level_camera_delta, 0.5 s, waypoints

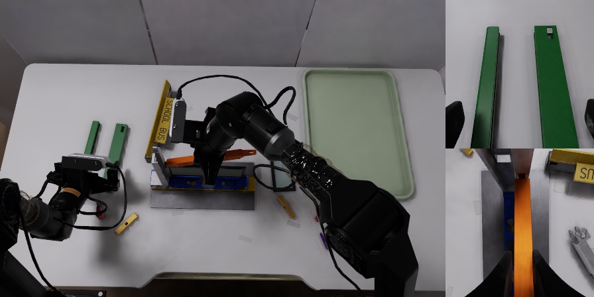R -45 760 282, -36 93 0, 2 1 100, 14. L -305 886 310, 10 62 78, 99 0 -12, 98. Camera 929, 1 93 37, 100 -1 0

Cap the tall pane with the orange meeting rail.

R496505501500501503486 L500503503500501500501
